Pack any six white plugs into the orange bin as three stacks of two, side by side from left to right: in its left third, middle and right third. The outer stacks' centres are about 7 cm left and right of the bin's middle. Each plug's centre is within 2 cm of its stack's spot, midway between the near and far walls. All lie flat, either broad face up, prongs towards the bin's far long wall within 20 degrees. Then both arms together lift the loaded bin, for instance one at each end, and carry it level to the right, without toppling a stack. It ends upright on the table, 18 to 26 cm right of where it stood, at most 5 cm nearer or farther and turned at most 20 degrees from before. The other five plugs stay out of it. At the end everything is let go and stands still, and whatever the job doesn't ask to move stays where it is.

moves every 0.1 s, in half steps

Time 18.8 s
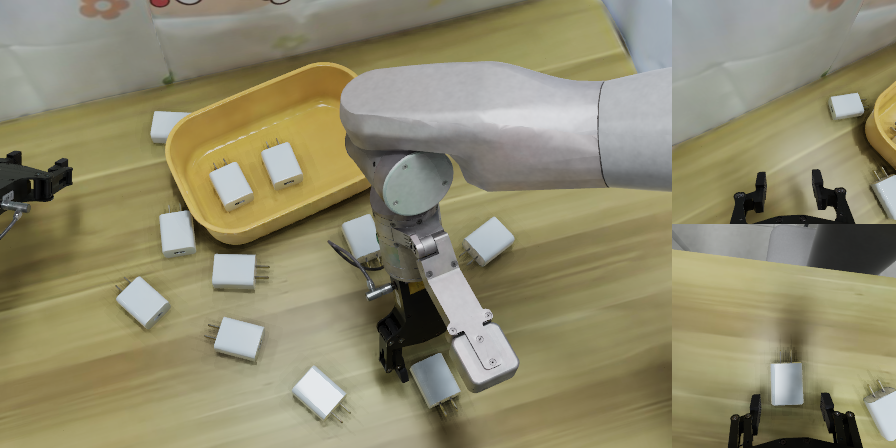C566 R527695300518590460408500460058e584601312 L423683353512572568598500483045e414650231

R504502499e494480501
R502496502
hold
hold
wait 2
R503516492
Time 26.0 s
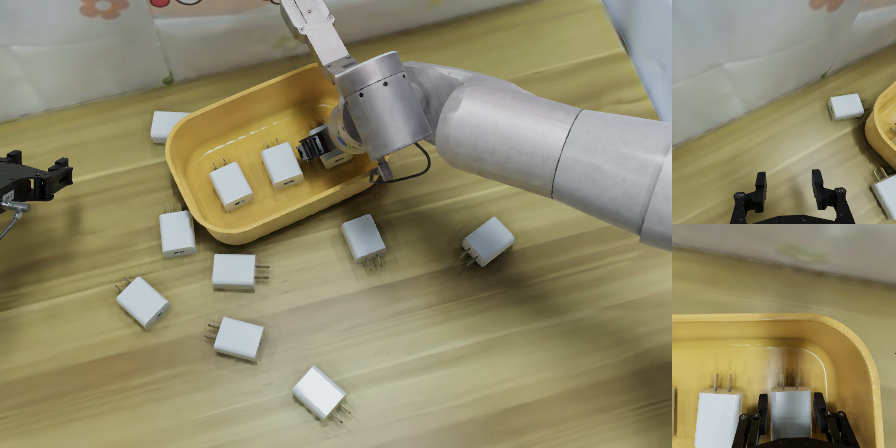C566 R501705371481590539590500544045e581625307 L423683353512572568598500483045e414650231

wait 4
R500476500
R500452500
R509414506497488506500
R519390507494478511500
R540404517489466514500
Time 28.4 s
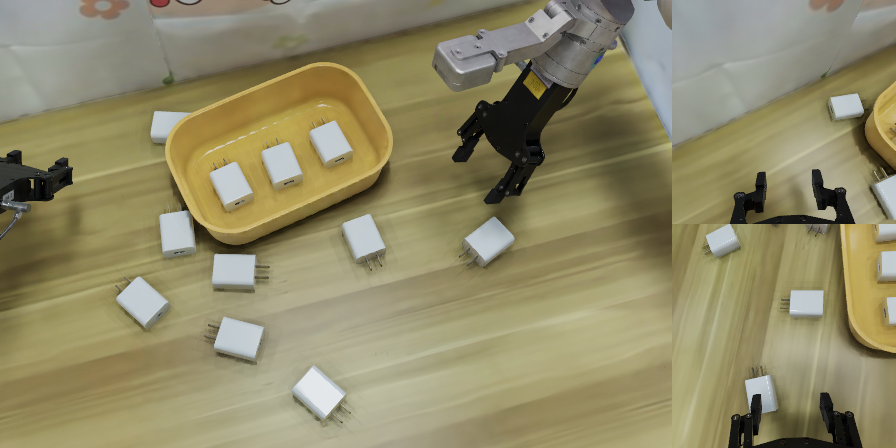C566 R542688347458583463452514587057e600598308 L423683353512572568598500483045e414650231

R543534451514468527500
R536538456508476524500
R521534471505486515500
R513530482503494509500
R505516493
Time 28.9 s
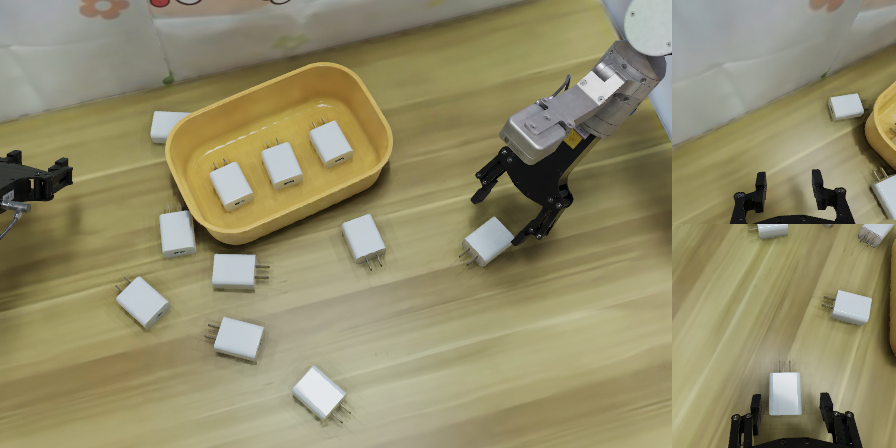C566 R548695340452579462438500578057e608602304 L423683353512572568598500483045e414650231

R505506497e495496503
Re495492503
hold
hold
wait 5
R495516493
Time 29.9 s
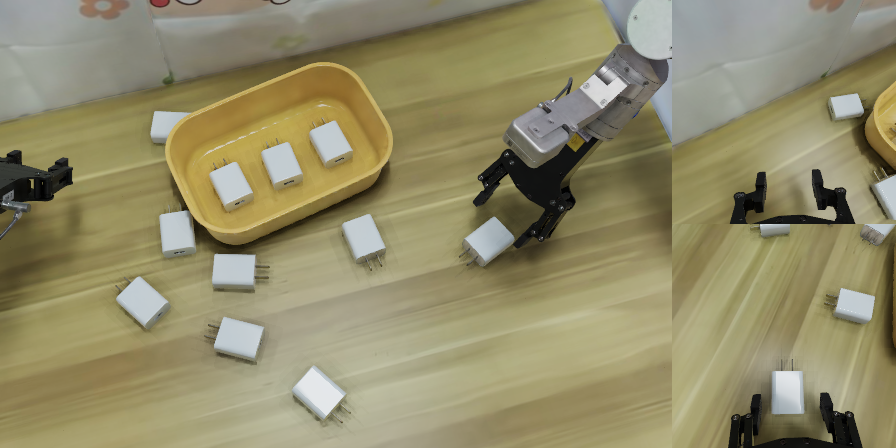C566 R548696340451579462438499578057e607601305 L423683353512572568598500483045e414650231

R490530488500502498500
R485544479
R482548476
R485540479
R493526484
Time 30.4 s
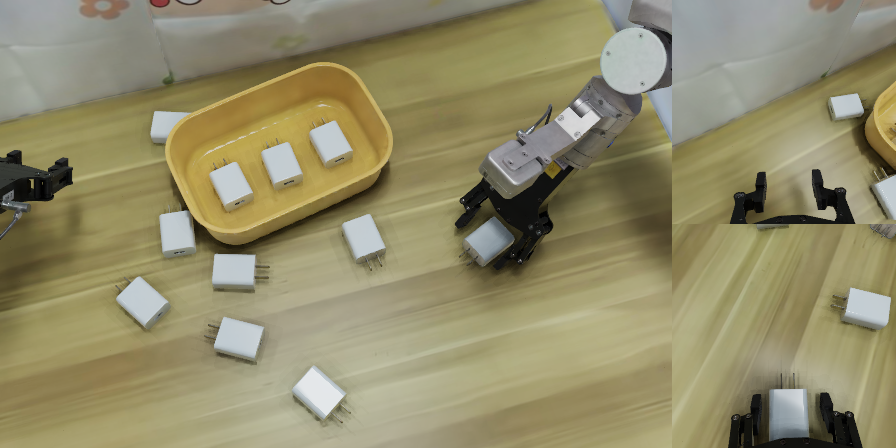C566 R544704336451579463438499579057e605604305 L423683353512572568598500483045e414650231

R497514491498500500460
R501508496498500500460
R502504498500500500460
R502504498500500500464
R502504498500500500464
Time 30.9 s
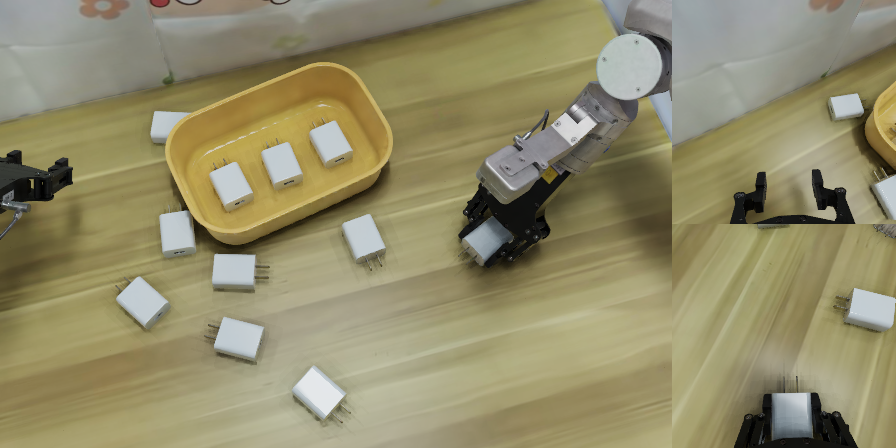C566 R543705336451579462438499579036e605605305 L423683353512572568598500483045e414650231

R502502498498500500464
hold
hold
hold
hold
R500480500
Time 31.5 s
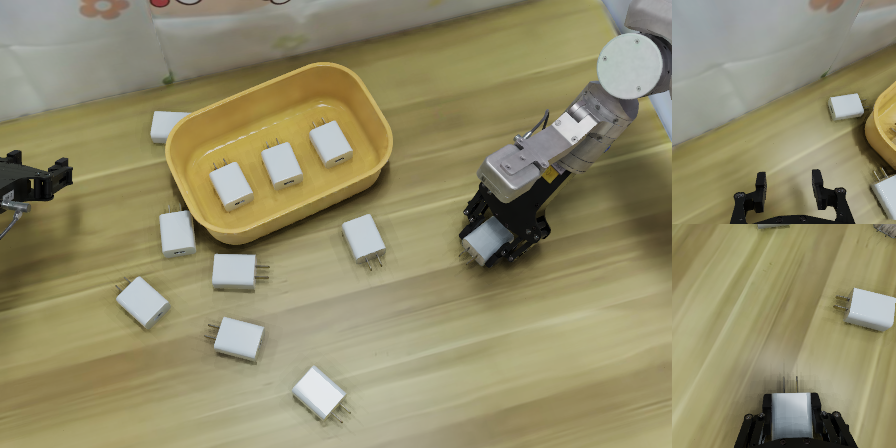C566 R544705335451579462438500579036e605605305 L423683353512572568598500483045e414650231

R498456502500502498490
R472432532503516494490
R447420556502528490490
R432428563501536492490
R428444560503542492490
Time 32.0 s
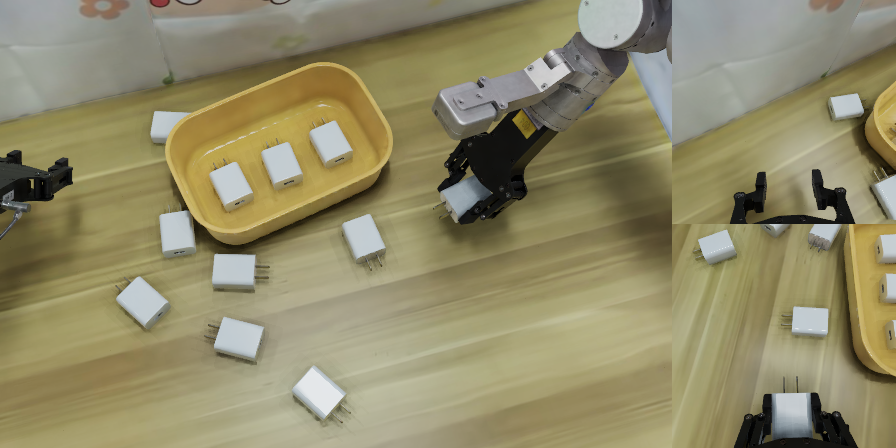C566 R534691345450582473458505591036e605597306 L423683353512572568598500483045e414650231

R433460555501548494490
R434464549500550498490
R441470544500554500490e509504495
R444474539500554502490e513512494
R450482532499556504490
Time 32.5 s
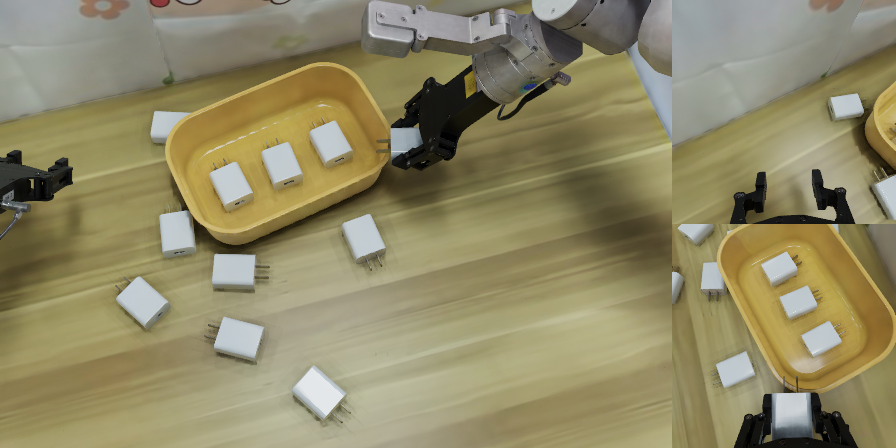C566 R519684358445584501507504600036e605596306 L423683353512572568598500483045e414650231

R452488528502556502490
R453488524501556504490
R453490522501558504490
R458498519501558504490
R455502514503556505490e479560504
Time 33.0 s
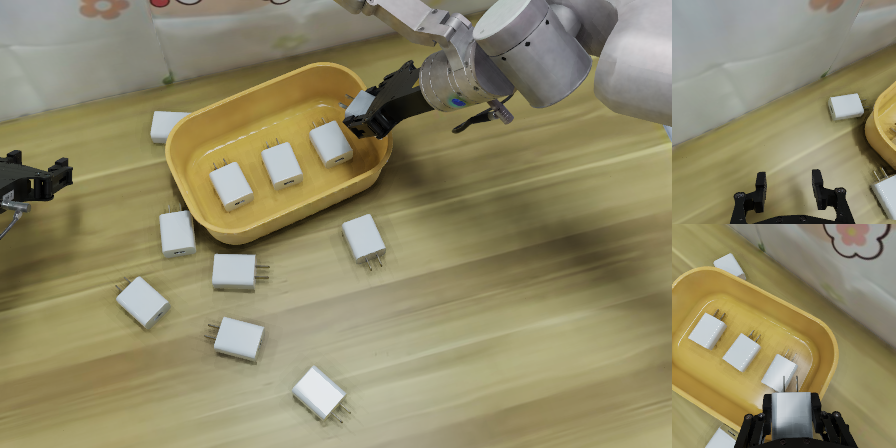C566 R509682368453581534559501580036e604603306 L423683353512572568598500483045e414650231

R455506512504554503490e466568506
R452512508501554504490
R455518504501548504490
R461520503502540502490
R475522502502524502490
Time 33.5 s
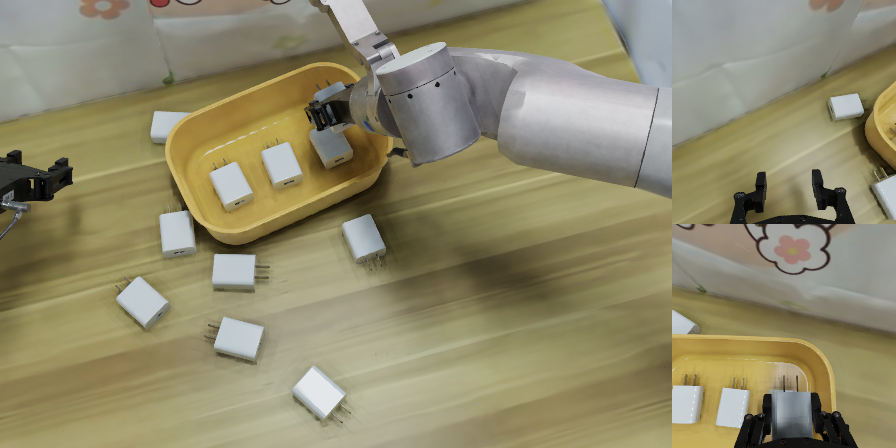C566 R501685372471579554588500548036e593615308 L423683353512572568598500483045e414650231

R482522499500512502490
R494514501500506500490
R494504499
hold
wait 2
R500510500
